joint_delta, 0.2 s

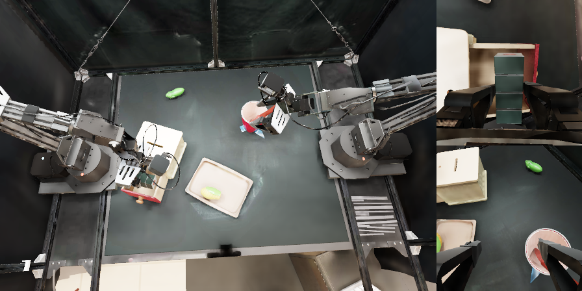R joints 0 -26 40 -29 36 45, 69 -112 222, 26 66 -70, 89 -44 -8, 67. L joints -10 -23 49 -14 62 13, -84 265 114, -26 -4 -97, -93 27 24, 36. Camera -305 9 926, 37 0 -93, -5 -100 -2

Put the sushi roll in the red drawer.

L492536537486430523484
